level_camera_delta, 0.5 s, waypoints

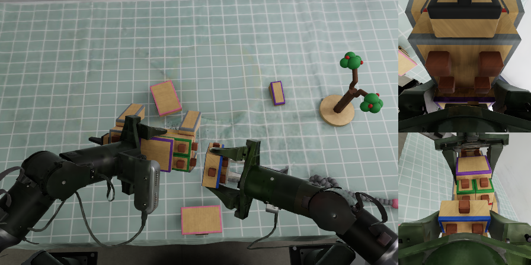R 31 614 178, -81 43 41, 13 -54 83, 63. L -79 616 218, 60 68 42, 10 -59 80, 63. Camera 856, 0 93 38, 100 0 0

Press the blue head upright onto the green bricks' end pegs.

R492478507505500498459 L500500500500499500459
